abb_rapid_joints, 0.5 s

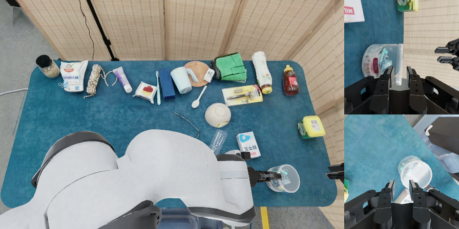R joints -39 5 -7 -130 19 116 29, 350 -528 177, -1 41 -91, -75 60 28, 26. L joints -22 40 -35 -117 -142 146 46, 324 -362 100, 11 -93 -35, 4 -35 93, 24. Camera 236 2 844, 37 3 -93, 10 -100 0
T_ROB_R: MoveAbsJ [-39.4,5.3,-6.6,-130.2,18.8,115.7,28.8], vmax, fine, tool0;
T_ROB_R: g_MoveTo 26.3;
T_ROB_L: MoveAbsJ [-21.6,39.7,-35.2,-116.7,-142.1,146.3,46.0], vmax, fine, tool0;
T_ROB_L: g_MoveTo 24.1;

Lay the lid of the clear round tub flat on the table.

T_ROB_R: g_MoveTo 26.4;
T_ROB_L: MoveAbsJ [-23.3,41.6,-34.4,-114.0,-143.0,147.1,46.9], vmax, fine, tool0;
T_ROB_L: g_MoveTo 23.5;
